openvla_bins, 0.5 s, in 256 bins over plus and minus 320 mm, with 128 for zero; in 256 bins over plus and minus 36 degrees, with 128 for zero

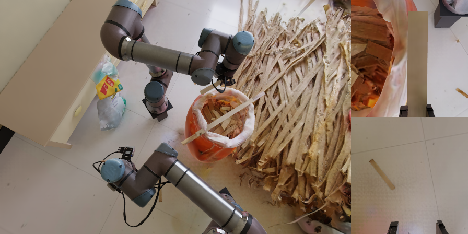R -208 255 882, 0 26 97, -81 -56 15, 46. L 238 -189 937, -2 27 96, -52 -83 22, 23. Camera 1490, 0 -26 -97

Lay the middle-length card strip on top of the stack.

128 128 128 128 128 128 134 134 178 121 118 113 129 0
